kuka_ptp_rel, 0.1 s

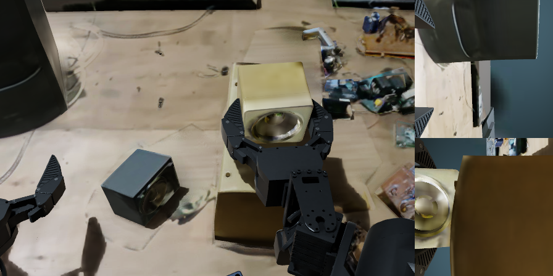R joints -60 -52 89 -109 108 12 63, 617 -152 207, 99 0 -16, 0 100 1, 95. L joints 1 10 4 -116 7 34 -10, 588 225 154, 95 -16 -26, -17 -99 -1, 108. Camera 154 -25 787, 57 -4 -82, -7 -100 0

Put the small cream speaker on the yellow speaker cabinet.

R: PTP_REL {A1 0.03, A2 0.03, A3 0.00, A4 0.07, A5 0.07, A6 0.06, A7 -0.02}
R: GRIP(59.9)
